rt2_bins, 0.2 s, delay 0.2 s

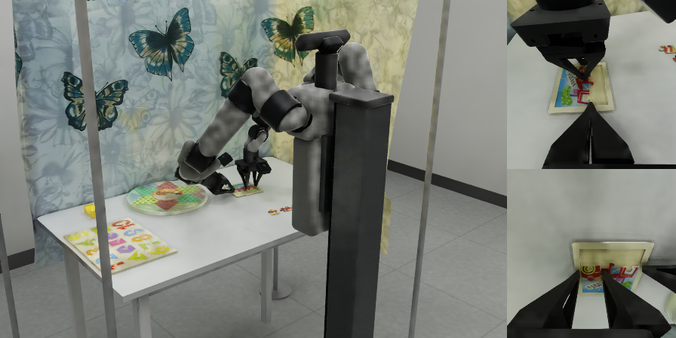R 459 -127 17, 0 1 -100, 17 99 1, 36. L 461 -41 16, -15 -82 -55, -98 21 -6, 0. Camera -1113 1165 818, 72 -60 -34, -64 -77 0

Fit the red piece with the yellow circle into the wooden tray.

0 127 128 132 127 128 128 165 128 128 128 129 128 128 255
